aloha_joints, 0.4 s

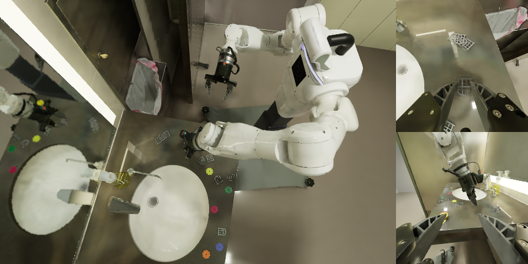R joints -101 -68 97 -128 10 33 68, 353 -16 142, 35 90 -26, 93 -37 0, 58. L joints 134 63 -107 -104 -135 19 1, 500 156 41, 36 -22 -91, -48 -88 2, 30. Camera 479 437 1071, -3 -31 -95, -100 10 0
[2.346, 1.091, -1.866, -1.818, -2.354, 0.333, 0.020, 0.35, -1.764, -1.183, 1.686, -2.238, 0.175, 0.579, 1.179, 0.68]

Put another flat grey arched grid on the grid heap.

[2.487, 1.200, -1.935, -1.546, -2.329, 0.413, -0.110, 0.28, -1.764, -1.183, 1.686, -2.238, 0.175, 0.579, 1.179, 0.68]
